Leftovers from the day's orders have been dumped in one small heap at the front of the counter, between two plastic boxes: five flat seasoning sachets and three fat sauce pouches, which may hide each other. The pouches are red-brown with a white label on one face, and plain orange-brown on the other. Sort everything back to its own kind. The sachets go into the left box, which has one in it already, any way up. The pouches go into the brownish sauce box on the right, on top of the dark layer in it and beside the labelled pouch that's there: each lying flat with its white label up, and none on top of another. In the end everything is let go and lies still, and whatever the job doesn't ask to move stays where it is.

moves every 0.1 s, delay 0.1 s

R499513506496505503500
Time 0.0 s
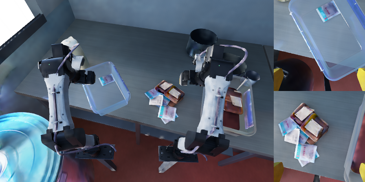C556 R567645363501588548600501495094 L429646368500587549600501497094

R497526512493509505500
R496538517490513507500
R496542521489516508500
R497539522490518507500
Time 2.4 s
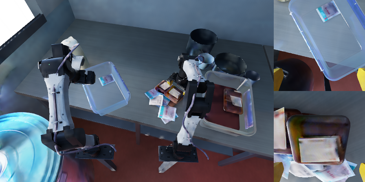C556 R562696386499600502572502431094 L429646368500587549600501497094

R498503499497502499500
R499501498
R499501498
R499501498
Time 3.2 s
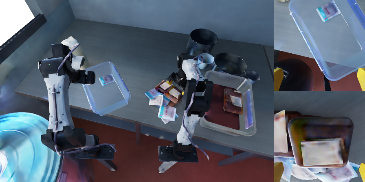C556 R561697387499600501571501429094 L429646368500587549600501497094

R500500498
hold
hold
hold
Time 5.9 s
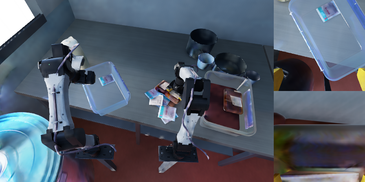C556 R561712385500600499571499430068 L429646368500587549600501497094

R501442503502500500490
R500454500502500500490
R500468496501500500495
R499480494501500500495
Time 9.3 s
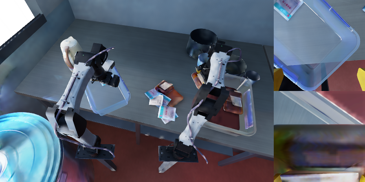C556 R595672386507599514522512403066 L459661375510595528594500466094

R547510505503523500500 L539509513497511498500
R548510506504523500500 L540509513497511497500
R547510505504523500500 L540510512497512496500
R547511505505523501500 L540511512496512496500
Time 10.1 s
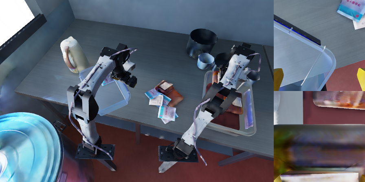C556 R622674387514597518475521405066 L483673383518597514583492445094

R511548506490504509500 L542512509495514496500
R504554502488501511500 L541513508495515495500
R499557496486501512500 L539516505494515495500
R498555495486500512500 L536519502493515496500
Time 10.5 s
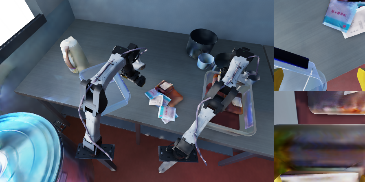C556 R626685389508599511469513406066 L496678388523597508575487435094

R500548496489500508500 L534521501493515496500
R499542495492500506500 L533523501493515496500
R499536494494500504500 L531527500493515495500
R500534495496500503500 L529529500493515495500
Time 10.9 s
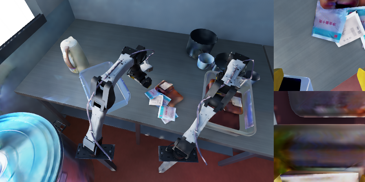C556 R626698389501600502469502405066 L507686391527596500566482427094

R501524497 L528531499493516494500
R502516498 L528532500494516493500
R502508499499500500516 L528533500494516493500
R501506498499500500516 L528533501495516492500
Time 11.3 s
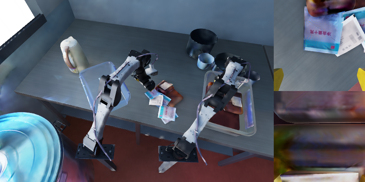C556 R626703389500600501469501405068 L514697393530595490555474420094

R500506496498500501511 L521521499496512493500
R500506496 L513509496497508495500
R499491495500500499500 L507498495498505496500
R499476496502500497500 L506494496499503497500
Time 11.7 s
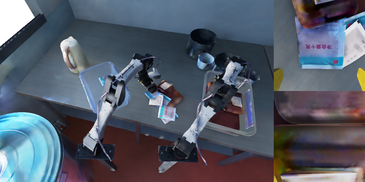C556 R627703389500600501468501405082 L519705394533593485546470416094

R499467496503500496500 L505497495498503498500
R500454497506500494500 L504498495498502498500
R500450498508500493500 L503499495498502499500
R500452498508500492500 L501502495
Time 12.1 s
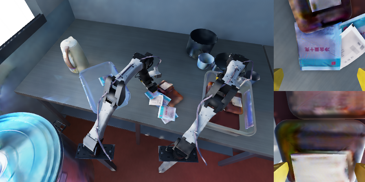C556 R626696389503600506468506405082 L520703395535592485544470415094

R500465498506500494500 L499503496
R500473499504500495500 L499503498
R500479499503500496500
R501480499503500496500
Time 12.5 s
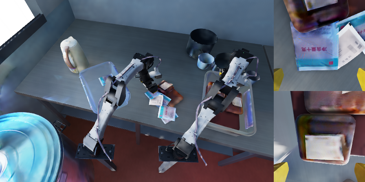C556 R626685389509599512469514406082 L521703393535592483543469415094

R500478499504500496500
R500477499504500496500
R501478499504500496500
R501481500504500496500
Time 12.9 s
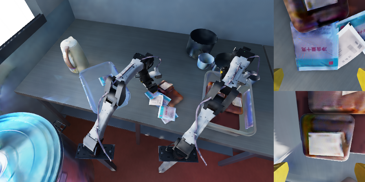C556 R626681389511598515469518406082 L521703393535592483543469415094

R501483500503500496500
R501483500503500496500
R501485500503500497500
R501487500502500497500
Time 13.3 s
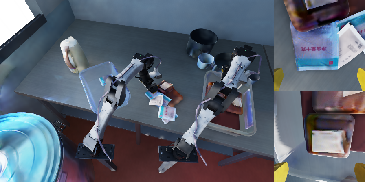C556 R626678389512598517470520407082 L521704393535592483543468415094

R501489500502500497500
R501490499
R501491499
R501492500
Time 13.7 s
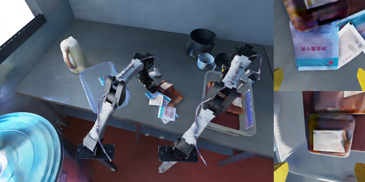C556 R626677389513597518470521407082 L521704393535592483543468415094

R501495500
R501497500
R501498500
hold
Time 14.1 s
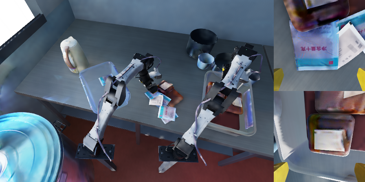C556 R626675388514597519470522407082 L521704393535592483543468415094

hold
hold
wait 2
L505512502500499500500
L510524503500497501500
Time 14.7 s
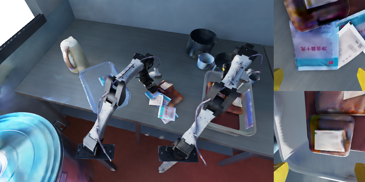C556 R627675388515597519470523407082 L521704393535592483543468416094

L514535502
L518542501
L516537501
L514529502
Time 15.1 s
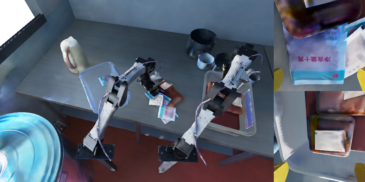C556 R627675388515597519470523407082 L524714392534592481544467417094

L509515505503498499500
L507512505503499499500
L506512505
L506512505
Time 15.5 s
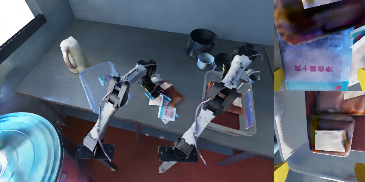C556 R627675388515597519470523407082 L525716392534592482546467418094

L506512504502500500495
L506511504502500500495
L505511503502500500490
L503510501501501500490
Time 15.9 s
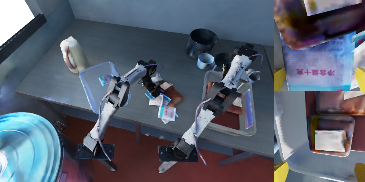C556 R627675388515597519470523407082 L526717393535592484546468417088

L501509499499501501490
L501508497498501501490
L501508496498501501490
L500507495497501501490
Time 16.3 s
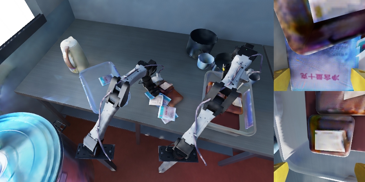C556 R627675388515597519470523407082 L526717394535593487546471416073

L500490494498501500490
L500473494498501499490
L501457494500501498490
L501442495501501497490
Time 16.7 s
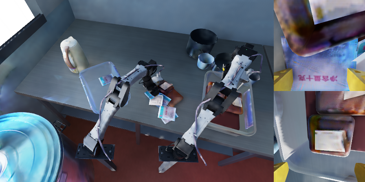C556 R627675388515597519470523407082 L526717394534593486546470416065

L499448498502500497495
L497460499502500497495
L495476497500500498495
L495480497500499499505
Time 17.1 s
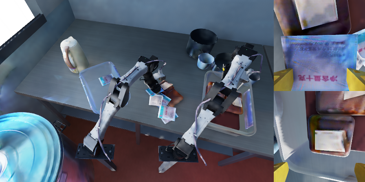C556 R627675388515597519470523407082 L528708394535593487545471416064

L496480499
L497479500
L498480501502499497500
L499480502502500497500
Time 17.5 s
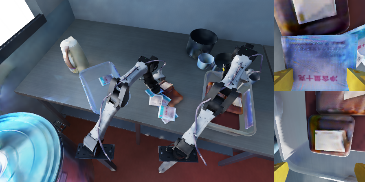C556 R627675388515597519470523407082 L527708393534593485545469416064

L501481502503500497500
L501484502503500498500
L501489503503500498500
L500495503
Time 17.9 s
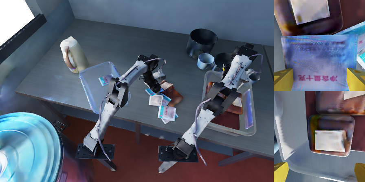C556 R627675388515597519470523407082 L527704392536592486545470416064

L500500502
L500503502
L499504501
L499503501
L499504501
L499503501
L499503501
L499504500
L500503500
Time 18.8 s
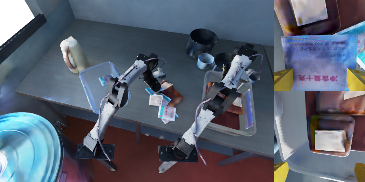C556 R627675388515597519470523407082 L527703393537592487544470415064

L500503500
hold
hold
R494501501499495500500 L492487499500497502500
R488501503498490499500 L484475498500493504500
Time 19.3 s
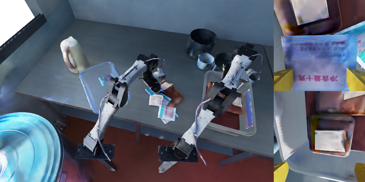C556 R627675388515597519470523407082 L527703393536592486545470416064

R483501504497485498500 L476463498500490505500
R486500505498487498500 L479464499501491504500
R485499507498485497500 L476461498502490504500
R485500506497484497500 L472463496502489504500
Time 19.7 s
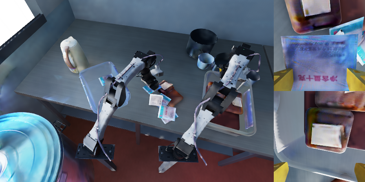C556 R623675388513597518479521404082 L522696393535593489550471418064

R482501506496482497500 L467464494502487505500
R486501505497485497500 L473475494501489505500
R484501504497484497500 L470479496501488505500
R483501504496481496500 L467483495501487506500
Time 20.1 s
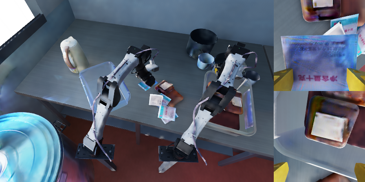C556 R618676390512598518493518402082 L514684392535594495558475423064

R483500505496482496500 L468487496500487506500
R479500507496479496500 L464487498502485506500
R476501507495476496500 L461490499502483507500
R473502506495473496500 L456497496501481508500
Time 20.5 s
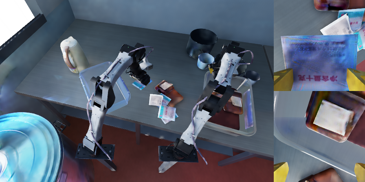C556 R612676391512598517511515402082 L505680389531595499568477430064

R472501507495471496500 L455498499502480509500
R471502506494471496500 L455500500502480508500
R472501506495471496500 L456499501503479508500
R471503505494471496500 L455500500503479508500
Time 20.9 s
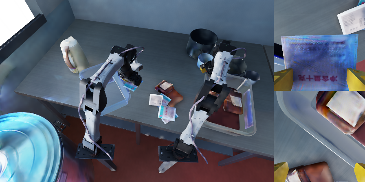C556 R603676393510598516537511408082 L491679387524597503581482444064

R471503504494471496500 L455499500503479508500
R472503505494471496500 L455499500504479508500
R472504504494471497500 L455500500504479508500
R472506503494471497500 L454501499504479508500
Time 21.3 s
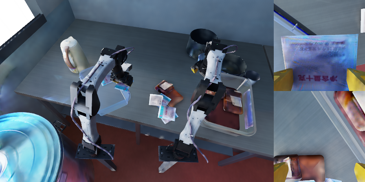C556 R593677396510598515561506421082 L477679385516598508591488461064

R472508502493470497500 L454500499504479508500
R472509502493470497500 L455501499505479507500
R473509504494470498500 L456502499505480507500
R474512503494470498500 L461508500505481507500
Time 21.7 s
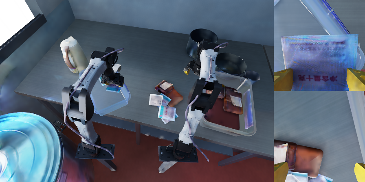C556 R585678397508599513580501441082 L463679383509599513598494479064

R474515503494471498500 L467513501505482507500
R474518504494470499500 L475522502504488505500
R475517506495470499500 L481527504503492504500
R476518507496470499505 L488533506503495503500
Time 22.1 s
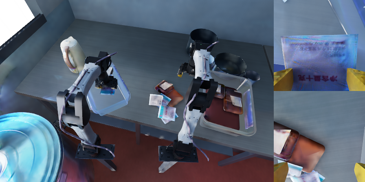C556 R576682397507599509594497465082 L454684381503599516600498493064

R475521507495470499505 L493537508504497503500
R474524507494470500500 L496539508504498503500
R474524508495470500500 L497539509505498502500
R475528508494470501500 L497538511505498502500
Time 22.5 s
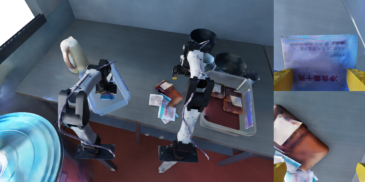C556 R569685399506599509600495492086 L452697380502599515600499494064

R474532507493470501500 L497540511504498502500
R474534507492470501500 L497535511503498502500
R473536507492470501500 L497532509502498503500
R472536506492469502505 L497528508502498503500
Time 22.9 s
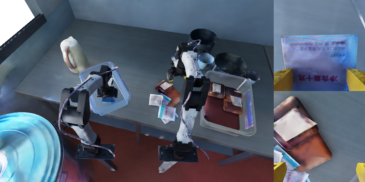C556 R562689400505600508598494520086 L452707380503598517600498494064

R472535506492469502505 L497526506501498503500
R472535505492469502500 L497520505501498503530
R471535505492470503500 L496514503500498503530
R473533504493473503500 L496495502500498503518
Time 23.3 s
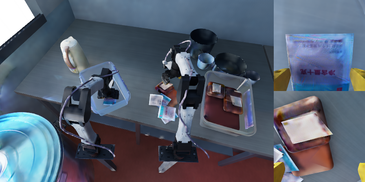C556 R555695402504600505588494547091 L453712382503598519600498494084

R476530503493476504500 L496479501499498503500
R478528502493478504500 L496464500499498503500
R483525501494483503500 L496465502500498503500
R487521500495488503500 L496461499500498503500
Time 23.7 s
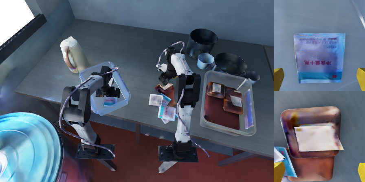C556 R550700403503600503576496565091 L453707383503598520600498494093

R490517500495493503500 L495462495497498503500
R492516498495495503500 L495460494496498503500
R492516498495497503500 L495466494497498503500
R492516498495497503500 L494471492497498503500
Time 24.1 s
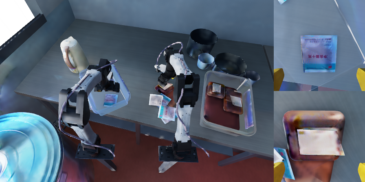C556 R549701404502600503572496569091 L453694384503598521600498494093

R493514498495498502500 L494476491497498503500
R495509498497498502500 L495477494497498503500
R497501500 L495478496498498503500
R499496501 L495481496498498503500
